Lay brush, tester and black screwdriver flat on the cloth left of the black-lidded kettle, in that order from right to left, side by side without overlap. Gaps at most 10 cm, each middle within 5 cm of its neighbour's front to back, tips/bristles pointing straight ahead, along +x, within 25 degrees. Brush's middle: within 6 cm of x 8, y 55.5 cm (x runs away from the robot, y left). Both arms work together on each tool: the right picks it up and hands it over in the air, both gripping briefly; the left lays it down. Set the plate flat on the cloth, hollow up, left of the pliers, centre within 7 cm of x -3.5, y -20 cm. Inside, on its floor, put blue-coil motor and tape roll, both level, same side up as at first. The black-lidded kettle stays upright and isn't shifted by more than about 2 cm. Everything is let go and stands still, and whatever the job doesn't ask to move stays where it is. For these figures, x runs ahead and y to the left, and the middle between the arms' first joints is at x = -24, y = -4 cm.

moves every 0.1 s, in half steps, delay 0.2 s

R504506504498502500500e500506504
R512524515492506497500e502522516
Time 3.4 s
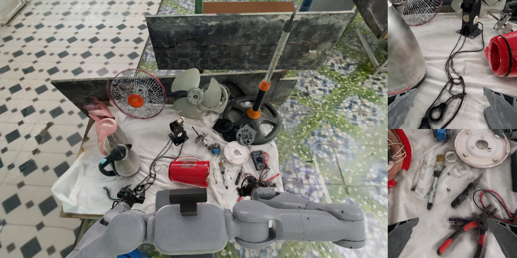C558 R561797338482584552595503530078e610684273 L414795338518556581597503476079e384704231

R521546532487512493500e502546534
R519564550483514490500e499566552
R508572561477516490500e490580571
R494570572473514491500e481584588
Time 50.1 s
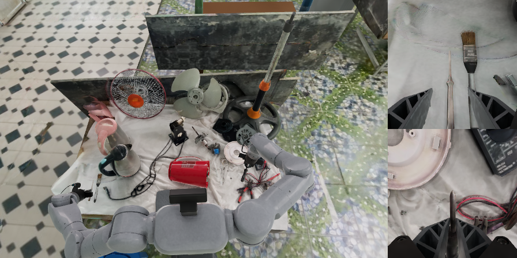C558 R572813370494599487591500459006e594701319 L331822340499586552600500502042e386733263

R502492502
R502492502
R502492500 L500496502
R502494502
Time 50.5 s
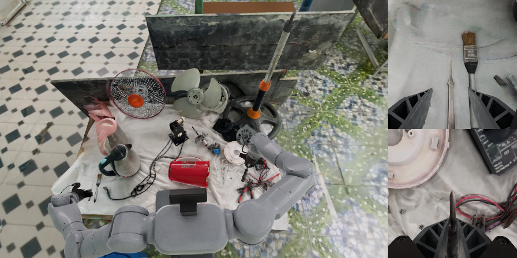C558 R573812370494599487591500459006e595700318 L331821340498585552600500503042e386733263

R502494502 L500498500
R502492502 L498498500
R504490502 L498496500
R502490502 L500496500
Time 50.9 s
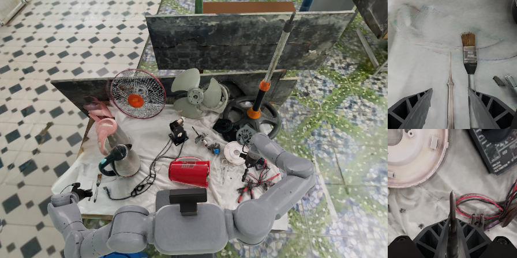C558 R573811370494599487591500459006e595700318 L331821340498585552600500503042e386733262

R502492502 L500496500
R502492502
R502494502
R500496502
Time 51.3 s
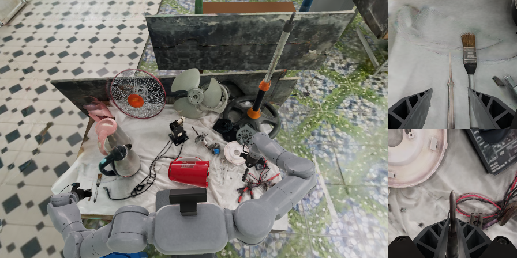C558 R574810370494599487591500459006e595699317 L331820340498585552600500503042e385732262

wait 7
L498494502e500500496
L495482510504500504500e499496492
L490462519507504509500e496490483
L489444527509506513500e492482477
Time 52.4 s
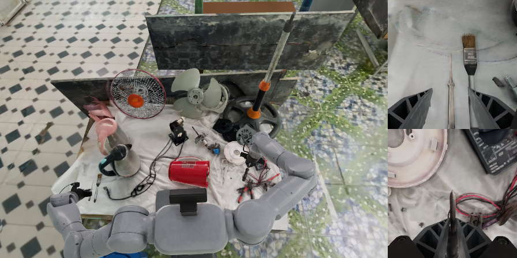C558 R574809370494599487591500459006e596699317 L330819341497585553600501503042e385732261

L488424539510508517500e489476473
L497408546512512519500e487472468
L510394553514514522500e487466466
L528386559514518522500e485462466
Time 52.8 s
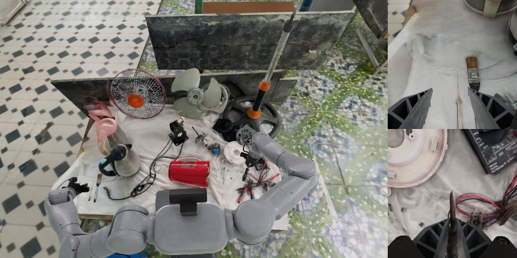C558 R574809370494599487591500459006e596699317 L328804349492580560599512498042e383727256

L551382566516522522500e485456468
L573380568516524522500e485452472
L600386563514528520500e485450474
L624392559512532517500e484450480
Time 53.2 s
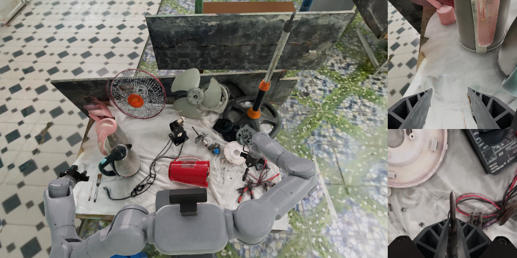C558 R574809370494599487591500459006e596699317 L337780362489571570595528488042e380719251

L647404552510534515500e485450486
L663418541511536511500e487450491
L672432524509536509500e486452495
L676446509505534507500e488456499
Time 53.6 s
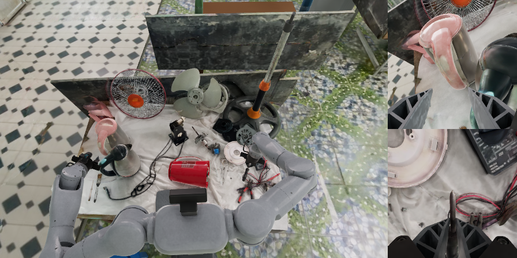C558 R574809370494599487591500459006e596699317 L369758374500562578586540468042e377709247

L673458496504534504500e490462503
L658468487502532502500e491466505
L637476478502526500500e493472507
L613482476500522500500e493478505
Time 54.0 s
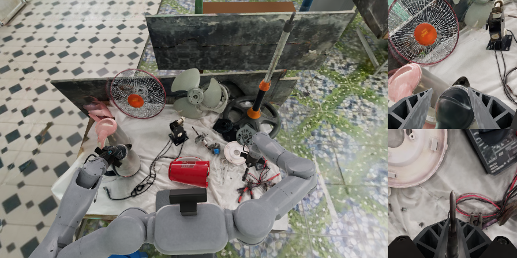C558 R574809370494599487591500459006e596699317 L402749373516560578576543451042e375701248

L583490479500516500500e495484506
L548492487500510500500e498490504
L519498494e500496502
L504500498
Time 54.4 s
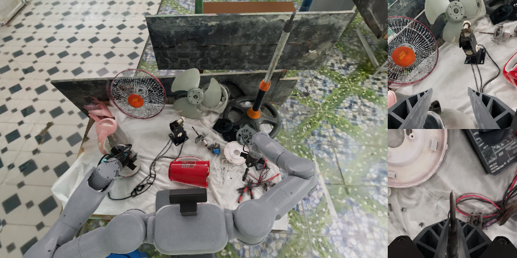C558 R574809370494599487591500459006e596699317 L417747370524560576571543444042e374698248

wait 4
R493498509502500500494e498500504
R470492539508498497494e486504517
R436484578517496494494e468506537
R392474609525494493494e450510555
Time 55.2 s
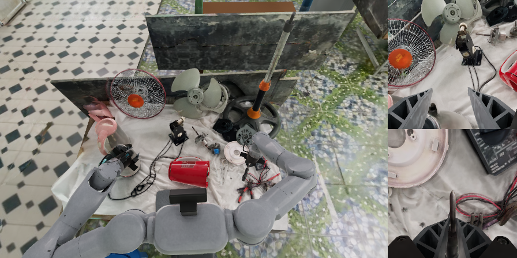C558 R572808373496599490591500459006e593699320 L417747370524560576571543443042e374698248

R352460625531494493494e431512565
R309442631536496498494e414514571
R274428619536498502494e398514572
R245412596535500508494e382514568
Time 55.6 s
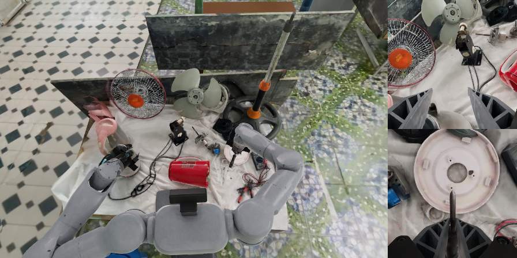C558 R546800397501599511592504460006e581701330 L417747370524560576571543443042e374698248

R222400563531504513494e371512559
R218394523524508521494e364510548
R220390485519510526494e362508534
R236392450511510527494e363506520
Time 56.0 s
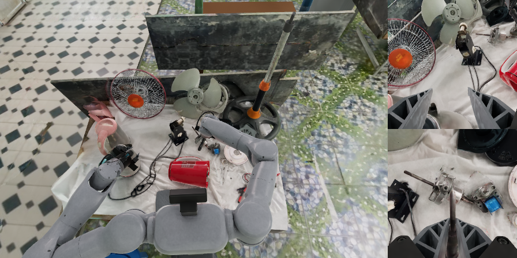C558 R496780412495594534588520457006e559703341 L417747370524560576571543443042e374698248

R255398420503510528494e368504508
R285406403497510528494e380502497
R322420397491506525494e396500491
R359434403490506521494e415498487
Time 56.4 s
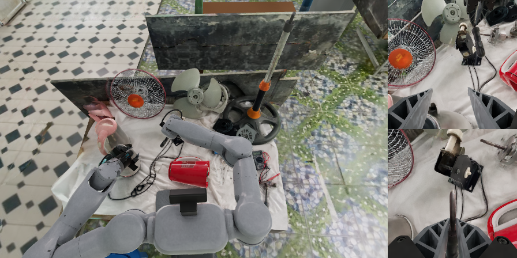C558 R449759400482590539577538449006e535703344 L417747370524560576571543444042e374698248

R400454423490504515494e437498487
R439474449493502509494e461500490
R474490479e484502496
R492500495
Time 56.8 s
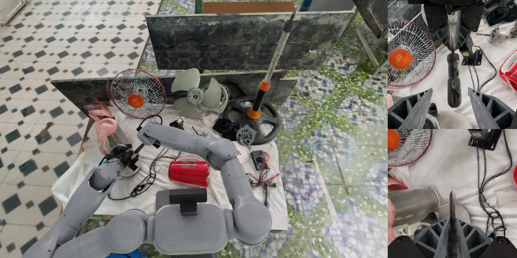C558 R428748384473590534571543444006e521703342 L417747370524560576571543444042e374698248

hold
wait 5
L500504504
L501506508
L501508508
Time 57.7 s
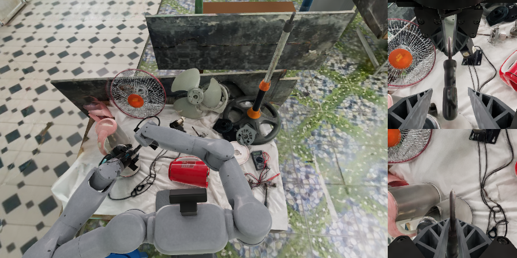C558 R427748384473590534571543444006e520703342 L417747370524560576571543444042e374698249

L503506508e499512508
L501506506e501516506
L501502508
L499504508
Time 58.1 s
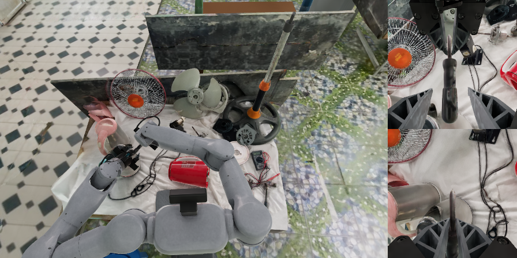C558 R427748384473590534571543444006e520703342 L417749371524560576570543443042e374699250

L501506508
L503506508
L503506508
L503504506
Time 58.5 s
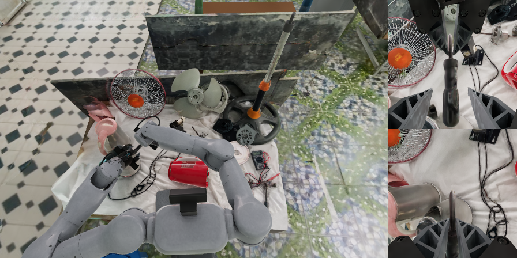C558 R427748384473590534571543444006e520703342 L417750373524560576571543444042e373699252

L503504506
L503506508
L503506508
L504502504500500500460
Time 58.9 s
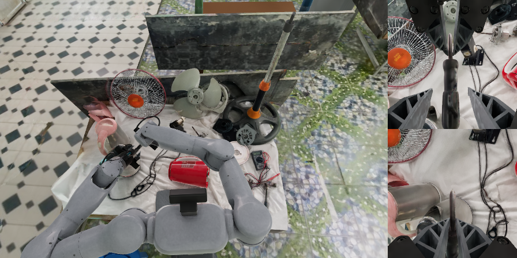C558 R427748384473590534571543444006e520703342 L418751374524560576571543444042e373699254

L502500502500500500460
L502500500500500500472
L502500502500500500483
L502500502500500500483
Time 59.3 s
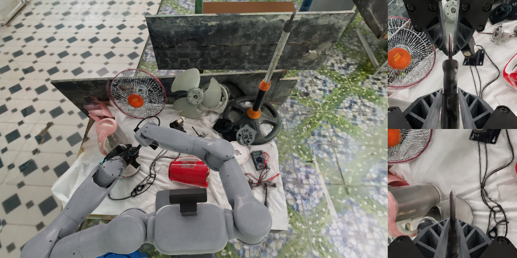C558 R427748384472590534571543444006e520703342 L418751374524560576571543444017e373698255

L502500500500500500483
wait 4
R500500498500500500524
R500500498500500500524
R500500500500500500518
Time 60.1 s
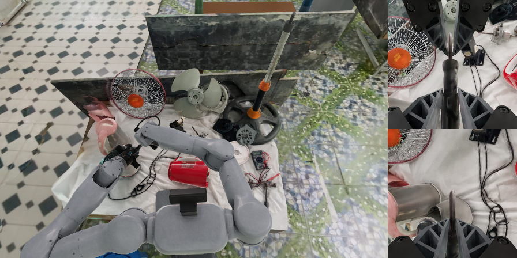C558 R427748384473590534571543444011e520703342 L418751374524560576571543444018e373698255

hold
hold
hold
hold
